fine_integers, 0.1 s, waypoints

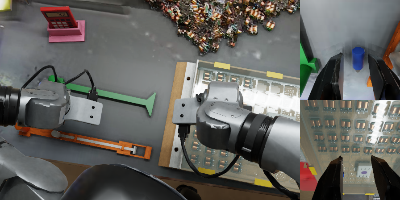R 255 -68 97, 7 -23 -97, 94 35 -1, 35. L 123 261 18, -5 18 -98, -94 -34 -2, 29. Camera 100 17 724, 20 11 -97, 47 -88 0
25533,-6819,9718,16809,24157,-2214,3518,12331,26051,1842,-24745,17238,2097,2948

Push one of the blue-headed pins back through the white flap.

25871,-9629,9953,16091,23593,-2797,3574,11294,26365,1022,-24927,17092,2684,2868
